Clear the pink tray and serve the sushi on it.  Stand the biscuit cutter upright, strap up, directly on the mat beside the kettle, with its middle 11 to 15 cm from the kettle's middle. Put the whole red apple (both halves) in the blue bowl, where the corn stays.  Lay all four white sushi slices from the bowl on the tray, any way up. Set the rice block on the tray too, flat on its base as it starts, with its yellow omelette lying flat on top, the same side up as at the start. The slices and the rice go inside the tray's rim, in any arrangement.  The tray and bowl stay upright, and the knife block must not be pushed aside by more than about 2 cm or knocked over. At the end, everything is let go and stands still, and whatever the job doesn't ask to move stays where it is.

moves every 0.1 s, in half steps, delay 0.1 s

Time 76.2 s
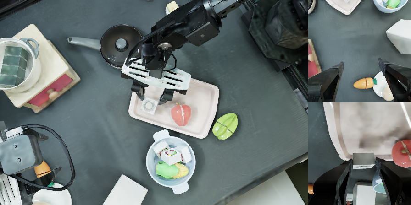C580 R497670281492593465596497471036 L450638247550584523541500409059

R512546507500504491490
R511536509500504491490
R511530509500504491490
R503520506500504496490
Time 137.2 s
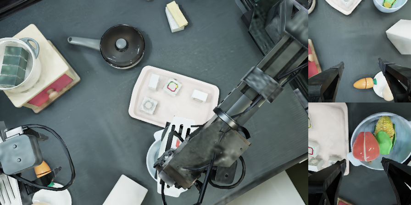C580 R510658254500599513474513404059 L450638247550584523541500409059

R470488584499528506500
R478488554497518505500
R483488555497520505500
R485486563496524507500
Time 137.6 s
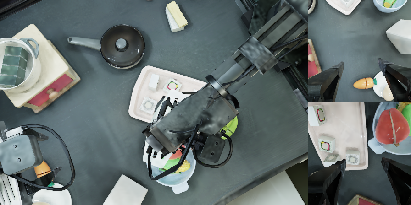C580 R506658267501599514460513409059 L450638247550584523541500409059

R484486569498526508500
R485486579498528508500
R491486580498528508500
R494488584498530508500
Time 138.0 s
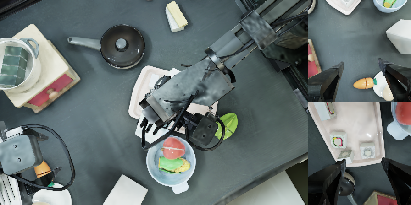C580 R505658280500599514444511418059 L450638247550584523541500409059

R498488584497528510500
R503490587498526508500
R506490586498526508500
R508492587498526508496
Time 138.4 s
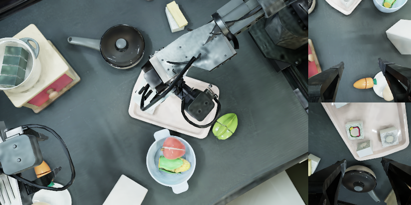C580 R505657293499599513433509427059 L450638247550584523541500409059

R512492585498524508500
R513492586499524506500
R516492585499526506500
R516494585501526507500
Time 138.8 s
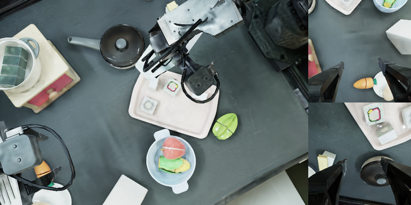C580 R508657308498599513422506437055 L450638247550584523541500409059

R517494583501528507500
R519496584499526506500
R518498586499526506500
R516500585499526506500
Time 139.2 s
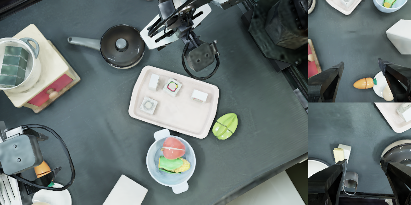C580 R511656322497599514413504450055 L450638247550584523541500409059

R511500557500516504500
R509506549500516504500
R510512543501514503500
R508512546501516503500
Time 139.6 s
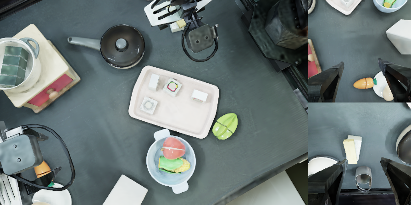C580 R514657332496599514408502461055 L450638247550584523541500409059

R506510542500516504500
R505508535500514504500
R502506524499510502500
R502508517499508502500
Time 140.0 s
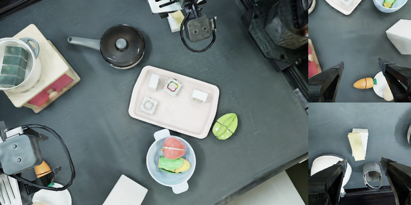C580 R515659338495599514405500468055 L450638247550584523541500409059

R502512513499508502500
R502516513499508502500
R501516514499510502500
R501518514500510500500
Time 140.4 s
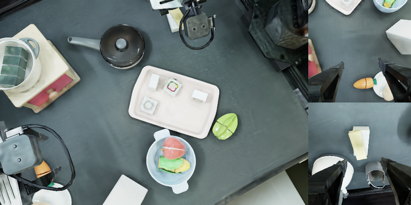C580 R515661340494599514404499472055 L450638247550584523541500409059

R500516512500508500500
R501514507
R502512505
R502508504
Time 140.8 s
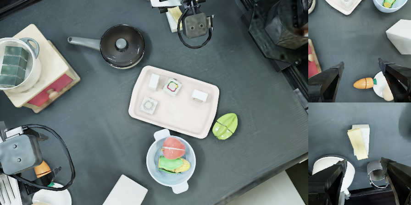C580 R515662341493599514403497475055 L450638247550584523541500409059

R502508504
R502508504
R501506503
R501504503
hold
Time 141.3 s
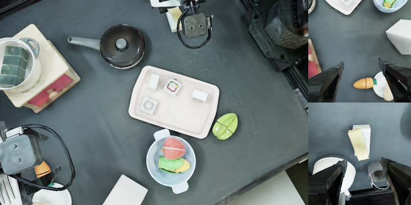C580 R515663342495599514403498476055 L450638247550584523541500409059

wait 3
R501524503500498500500
R502546504501496498500
R503558506
R501558507
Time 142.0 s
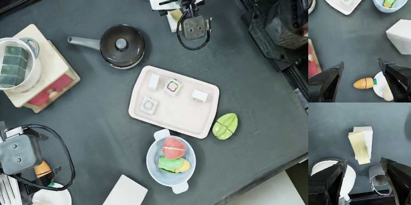C580 R516668342495599515403499475055 L450638247550584523541500409059

R498552508
R499548506500498500500
R497532505
R496518502499498502500
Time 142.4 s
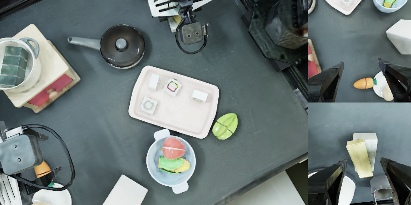C580 R516677344495599515403499474055 L450638247550584523541500409059

R497508501
hold
hold
hold
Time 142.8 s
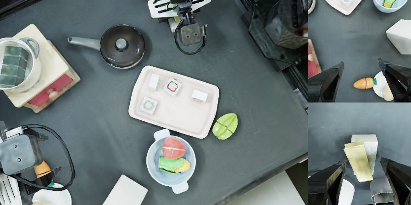C580 R515678344495599515403499474055 L450638247550584523541500409059

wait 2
R500500500500500500469
R500500500500500500469
R500500500500500500482
R500500500500500500490
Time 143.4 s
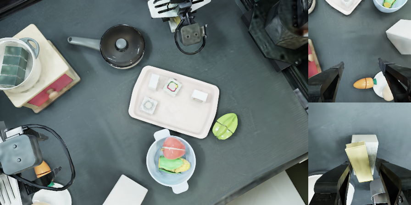C580 R515678344495599515403499474035 L450638247550584523541500409059

R500500500500500500490
R500500500500500500490
R494476499500500504490
R490452497
R489432496501500507490
R487424495501500507490
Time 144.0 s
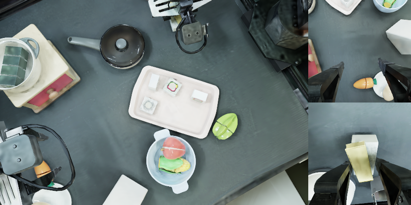C580 R516675344495599514403499474035 L450638247550584523541500409059

R493438496500500504490
R498450496500500500490
R496466495
R493478496
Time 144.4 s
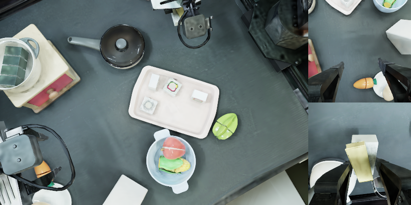C580 R517668344496599515403500475035 L450638247550584523541500409059

R489482496
R486484497
R486484497
R486484497499498506490
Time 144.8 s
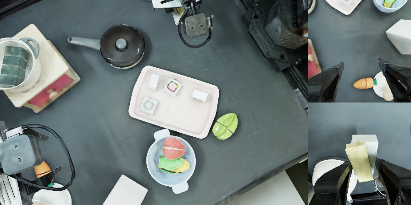C580 R517667344497599515403501475035 L450638247550584523541500409059

R489488496
R495494497
hold
hold
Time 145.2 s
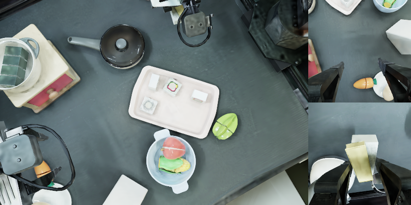C580 R516665343495599514403498474035 L450638247550584523541500409059

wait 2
R500492488500490500490
R499486474500478500490
R500486447500474500490
R502492428500474500490
R502494419500474500490
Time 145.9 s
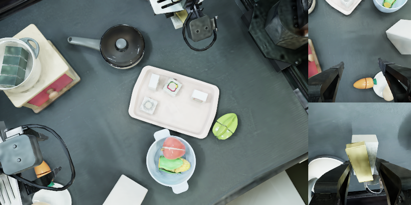C580 R515663338492599513407498463035 L450638247550584523541500409059

R504498415501472498490
R505500418501472498490
R502502423500472500490
R502502423500472500490
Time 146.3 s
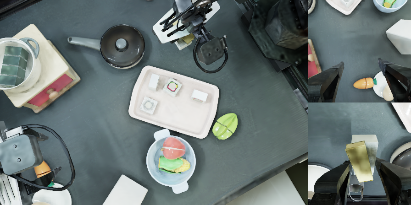C580 R516662323490599512416498446035 L450638247550584523541500409059

R503504421501472498490
R502506423501472498490
R504510424502470497490
R505514422502470497490
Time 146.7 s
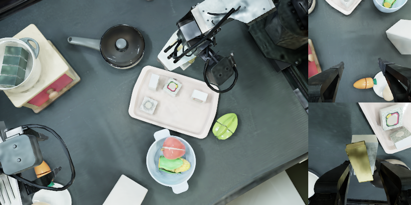C580 R516661308487599509428497431035 L450638247550584523541500409059

R504514424502470497490
R504514424502472497490
R505516422503472495490
R504514420503474495490
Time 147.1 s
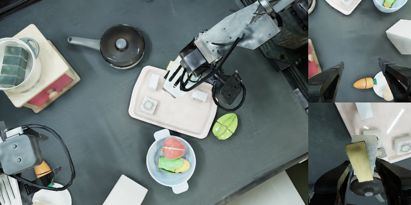C580 R516662296486599507440497420035 L450638247550584523541500409059

R505520418502470497490
R504524420502468497490
R504524433501472498490
R505538455501476498490
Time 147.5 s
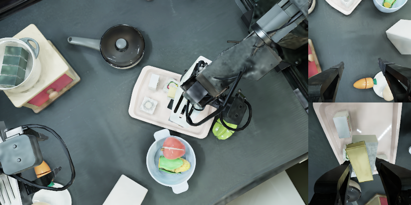C580 R516664282486599505456498410035 L450638247550584523541500409059

R505550475504480498490
R507554488504482498490
R507548495505486496490
R508544502504492498490
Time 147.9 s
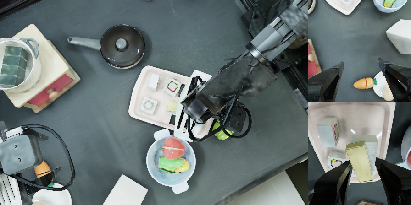C580 R516669276485599503467498405035 L450638247550584523541500409059

R510542506505498496490
R511538509
R510534510
R510534510
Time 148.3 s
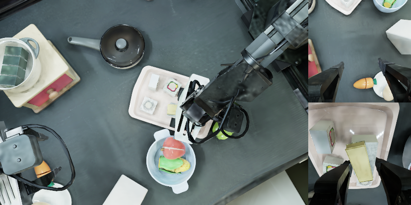C580 R516674275485599503470498405035 L450638247550584523541500409059

R510528510
R510520510
R505514507501502498490
R501512503
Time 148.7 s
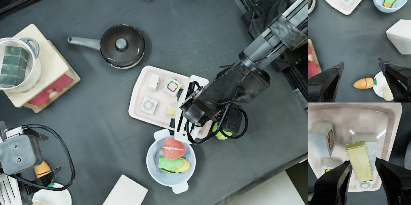C580 R516675275485599503470498405035 L450638247550584523541500409059

R501512503500500500490
R502510504
R504510505
R505510507
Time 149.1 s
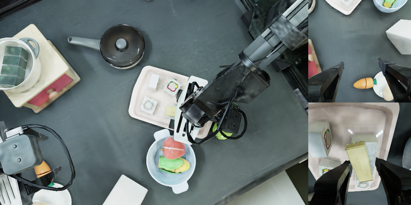C580 R515675274484599502471497405035 L450638247550584523541500409059

R507510508
R505510507
R507512508
R506510506
R504506505
hold
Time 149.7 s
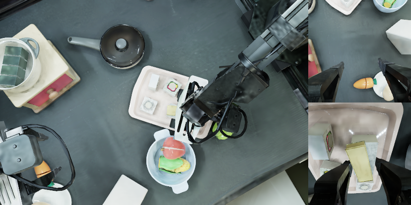C580 R516677275485599502471498404035 L450638247550584523541500409059

hold
hold
R500502500500502500514
R500500500500502500514
R500500500500500500511
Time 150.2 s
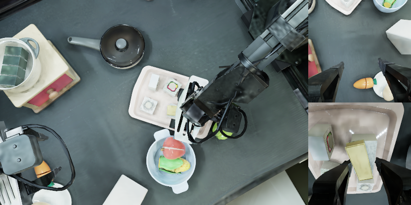C580 R516677275485599503470498405042 L450638247550584523541500409059

hold
hold
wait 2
R498468495497500501500
R498436492495500504500
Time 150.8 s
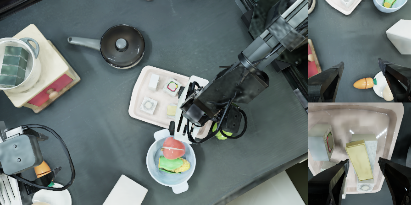C580 R516677275485599503470498405048 L450638247550584523541500409059

R499412490495500504500
R498404487495500504500
R524416507499498502500
R546424528
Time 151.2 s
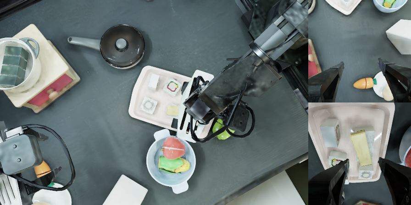C580 R518666276486599503469499405048 L450638247550584523541500409059

R560444541
R566464546
R562478544
R558482540
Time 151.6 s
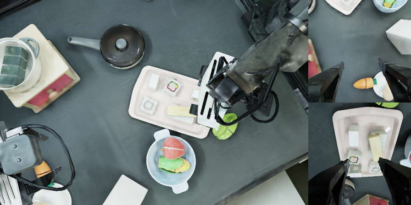C580 R527658283485599503470498405048 L450638247550584523541500409059

R549484535
R542488531
R535490524
R529492519
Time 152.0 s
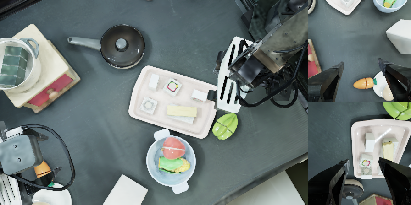C580 R535655290485599503470498405048 L450638247550584523541500409059

R523496516
R519496511
R517496510
R516496509
